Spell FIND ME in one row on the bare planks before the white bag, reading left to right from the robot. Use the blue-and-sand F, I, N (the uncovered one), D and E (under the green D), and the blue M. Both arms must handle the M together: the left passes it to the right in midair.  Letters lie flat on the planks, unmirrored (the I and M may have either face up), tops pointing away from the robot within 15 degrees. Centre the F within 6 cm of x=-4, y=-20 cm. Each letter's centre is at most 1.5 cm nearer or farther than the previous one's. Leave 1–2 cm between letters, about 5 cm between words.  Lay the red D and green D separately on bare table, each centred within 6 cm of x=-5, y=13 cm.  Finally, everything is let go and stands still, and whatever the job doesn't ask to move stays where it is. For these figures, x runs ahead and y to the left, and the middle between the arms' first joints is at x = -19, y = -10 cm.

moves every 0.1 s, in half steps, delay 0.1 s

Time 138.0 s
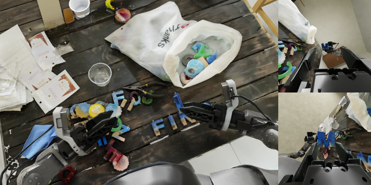C571 R528646292406514532529584547047e588605247 L483636287580492560523412458065e435630213

R569524526510512455490 L435494486502484501518
R568526523509510452490 L432498488503484503509
R570526524509510452490 L433500486503484503500
R570526524509510454490e501486481 L432498488503484503500e507490469
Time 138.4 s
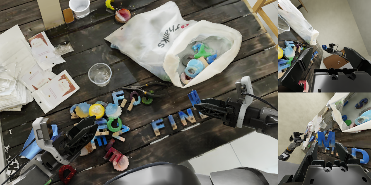C571 R540650295415536539552572546047e588600243 L473636283574491566525412460081e436628205

R572526525509512454490e501494481 L432498488501484503500e511496470
R574530523507512452490 L433498486500484504500
R576532520505512451490 L433500484500484504500
R578530520505512451490 L433500484500484504500
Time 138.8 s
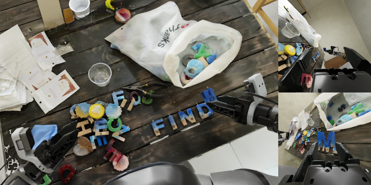C571 R551654298430555546571553545047e588597241 L462636279569490572528412461081e437626200

R578530520505514451490 L431500485501484503500e511500481
R578532519505514451490 L431500485500484504500e513508483
R577532518505512453490 L432502483499482504500
R574536515505512453490 L435504480497484503500
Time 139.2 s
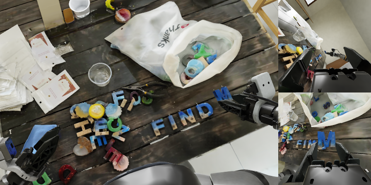C571 R562659301450570551586531541047e588596240 L451636276562490577531413463081e438626197

R567536510505512457490e502508501 L440502484499486502500
R555532506504510467490e501512498 L451502488499488504500e505506498
R542530501503508475490 L459504489499490504500e507512498
R537530497499508478490 L465502491499494504500
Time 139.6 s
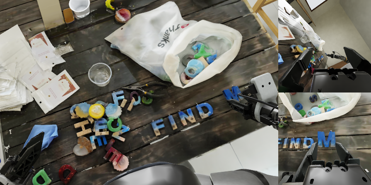C571 R571664303469577555592511537047e588597241 L443636273557490581534412465081e439625196

R533528497501506481490 L469502493499496504500
R529522498500506483490 L474502495
R524518498501504485490 L479502494
R520514497502504490490 L482500496
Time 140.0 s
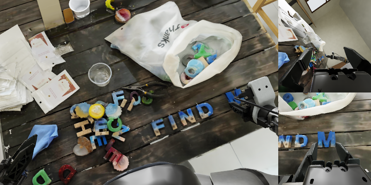C571 R574668302477580556594503535047e588598242 L439636272556489582534413465081e439626196

R518514498500502494490 L484502498e504508501
R516514497 L485500499e504510501
R516514497 L485500499
R516512497 L486502497497496503500
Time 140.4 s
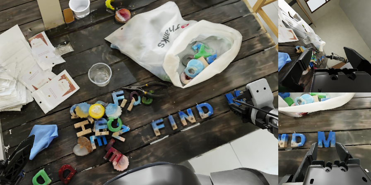C571 R574670302478580556594501535047e588599242 L438636272556490582534413465081e439627197

R516510497 L488502498
R518506498 L490500498
R515502499 L490500498
R515502501 L490500498
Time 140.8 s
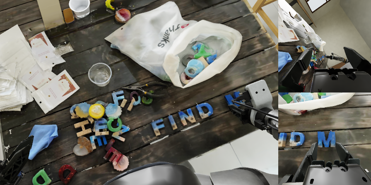C571 R575671301478580556594501535047e588600242 L437636271556490582535413466081e439627197

R515500501 L492502499
R515502501 L492502499
R515500501 L492502499
R515500501 L492502499
R515502501 L492502499
R515500501 L492502499
R515502501 L492500499
R515502501 L496500500
R515500501
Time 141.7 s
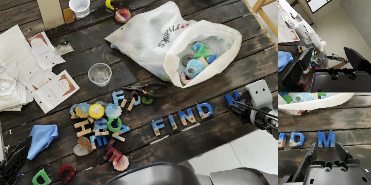C571 R575671302478580556594501535047e588600242 L436636271555491583535413467081e439627197

R515500499
R515500501
R515500501
R515500501
R515500501
R515500501
R515500501
R515500501
R516500502
R516500502
R513500500
R510500502
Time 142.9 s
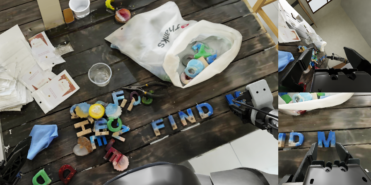C571 R575671302479580556594501534047e588600242 L436637271555491583536413467081e439627197

R508500501
R510506502
R511510504
R512512502
R513514499
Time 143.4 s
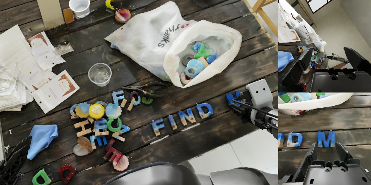C571 R576672302479580556594500534047e588601243 L436636271555491583536413467081e439627197

R511514498
R511514500
R509510499
R509508499
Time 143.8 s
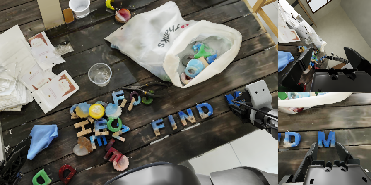C571 R576674302479580556594500534047e588602243 L436636271555491583536413467081e439627197

R509508499
R509506499
R508506496
R508506495
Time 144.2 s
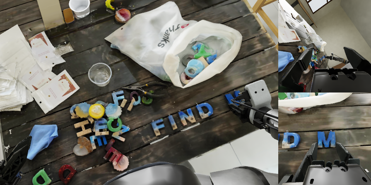C571 R576674303479579557594500534047e588603243 L436636271555491583536413467081e439627197

R508506495
R508506495
R509506493
R509506493
R508506495
R508504495
R508506495
R508504495499502497514
R508504495499502497511
R508504495497502497508
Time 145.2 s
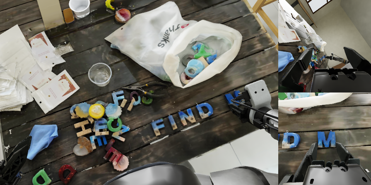C571 R576674303479579557594500534052e588603243 L436636271555491583536413467081e439627197

R510504495
R508504496
R508502496
R508488496
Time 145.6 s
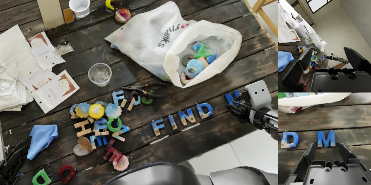C571 R576675303480580557594500534056e588603243 L436636271555491583536413467081e439627197

R507474498
R479448499503504510500
R453432500505508521500
R430442498502510529500
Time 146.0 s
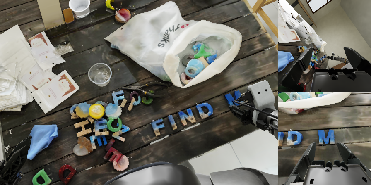C571 R575670301479580556594501533056e588599242 L436636271555491583536413467081e439627197

R422458499498508529500
R428476492494508528500
R431488485488504526500
R425496483484498526500
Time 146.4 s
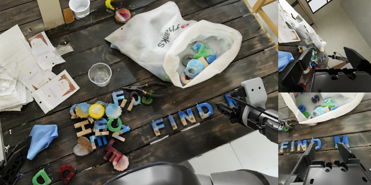C571 R562663300468576556594518529056e588597240 L436636271555491583536413467081e439627197

R432500483483496523500
R431506479481490523500e501520520
R428508475481486523500e502524524
R440508478482486519500
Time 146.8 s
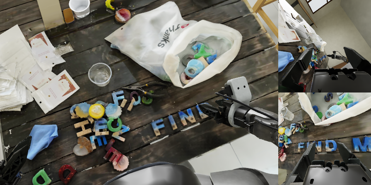C571 R548663298454574549589533532056e588598244 L436636271555491583536413467081e439627197

R441512469479480516500
R433510473482474515500
R452510480486480510500
R456516475485478507494e493528530
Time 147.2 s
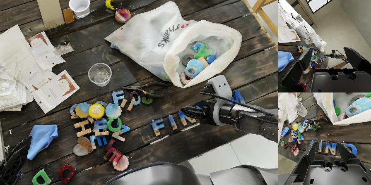C571 R535663296440572535579545542056e587602251 L436636271555491583536413467081e439627197

R446514473485470507494e492542533
R433512475488460504500
R440522465486458497500
R447526463488458491500
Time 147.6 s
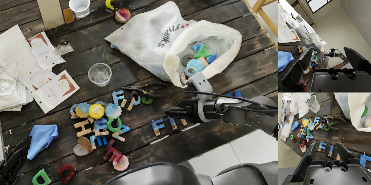C571 R522662294430568519565552555051e585608259 L436636271555491583536413467081e439627197

R450524469491458490500
R454522474497458486500
R457520478502458484500
R459518478504460482500
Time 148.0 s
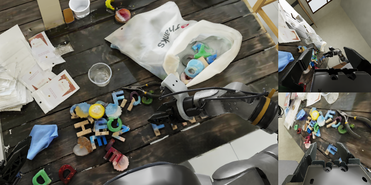C571 R509664290429570499550551570051e578617269 L436636271555491583536413467081e439627197

R458516482507460481500e438534552
R458514487511462481500e432528550
R461514490515462478500
R464512493519464477500
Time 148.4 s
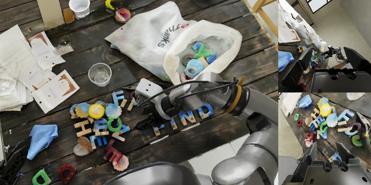C571 R499665287437576486533544584051e567622279 L436636271555491583536413467081e439627197

R462512492519464477500
R462512494521466478500
R463510497522468476500
R463508497524470477500
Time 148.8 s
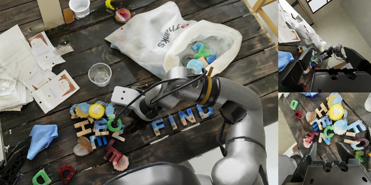C571 R490665285449584482517530594051e553622286 L436636271555491583536413467081e439627197

R464508499525472477500
R478506502517482483500
R483506506519486484500e453468512
R481502506520486486500e453464510
